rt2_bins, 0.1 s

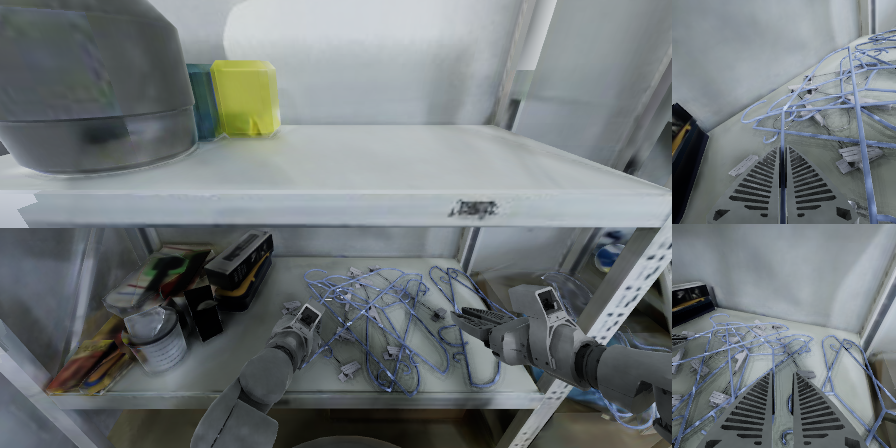R 455 -258 140, 81 29 -52, 34 -94 0, 24. L 538 80 53, 86 -18 -48, -39 -83 -40, 6. Base. Camera 34 23 617, 87 0 -50, 0 -100 0

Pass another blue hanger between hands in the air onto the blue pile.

0 128 128 128 128 128 128 199 129 128 133 128 128 128 255 128 128 128
